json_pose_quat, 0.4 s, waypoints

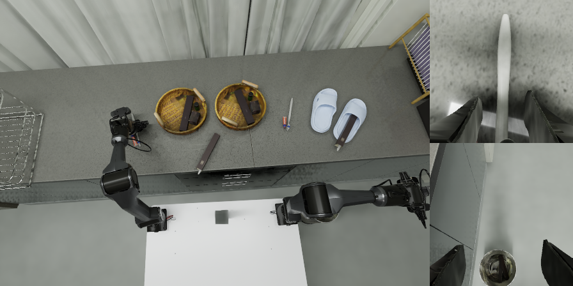R 22 -678 174, 7 -67 -74, -99 -10 0, 60. L 416 384 13, 41 12 -90, 28 -96 0, 32. Camera -43 -8 1017, 33 2 -94, -5 -100 -3
{"right": {"position": [0.022, -0.678, 0.174], "rotation": [0.242, 0.692, -0.625, 0.268], "gripper": 0.060}, "left": {"position": [0.416, 0.384, 0.013], "rotation": [0.029, -0.966, -0.138, -0.218], "gripper": 0.032}}

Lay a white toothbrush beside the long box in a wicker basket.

{"right": {"rotation": [0.242, 0.692, -0.626, 0.267]}, "left": {"position": [0.417, 0.384, 0.013], "rotation": [0.029, -0.965, -0.138, -0.220], "gripper": 0.029}}
